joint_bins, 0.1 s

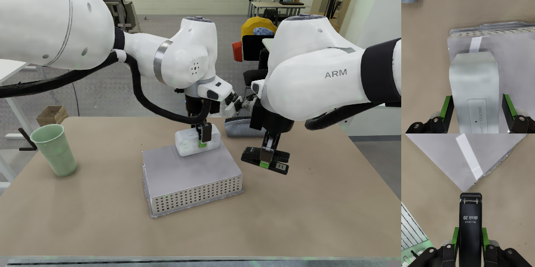R joints 24 -20 9 -141 4 122 -31, 356 -167 146, 0 0 -100, 90 -44 0, 32. L joints -55 16 18 -105 -5 119 39, 481 13 114, 0 0 -100, -95 -32 0, 70. Camera -67 19 571, 78 -2 -62, -2 -100 1

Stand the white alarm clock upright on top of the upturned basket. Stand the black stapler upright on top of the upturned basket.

128 128 128 128 128 128 128 1 128 127 128 129 128 126 128 217
